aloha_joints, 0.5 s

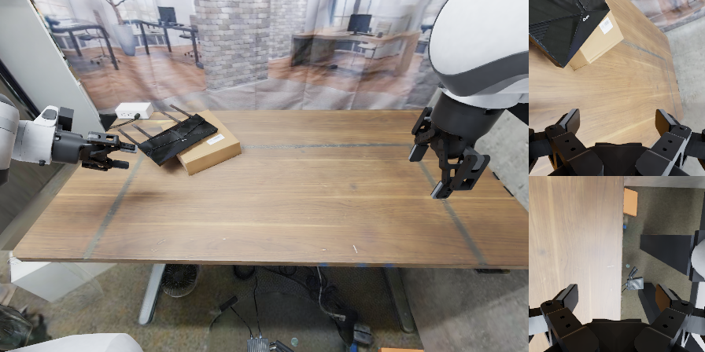R joints -1 -41 0 -154 -1 112 44, 323 -261 306, -2 -1 -100, -100 0 2, 85. L joints 13 16 24 -126 -63 103 29, 501 385 192, 33 -77 -55, -16 -62 77, 85. Camera 16 18 628, 69 2 -72, 1 -100 -2
[0.231, 0.272, 0.410, -2.194, -1.106, 1.806, 0.510, 1.00, -0.014, -0.719, -0.005, -2.696, -0.020, 1.954, 0.772, 1.00]

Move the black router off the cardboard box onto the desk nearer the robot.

[0.373, 0.569, 0.370, -2.070, -1.587, 1.753, 0.274, 1.00, -0.014, -0.719, -0.005, -2.696, -0.020, 1.954, 0.772, 1.00]
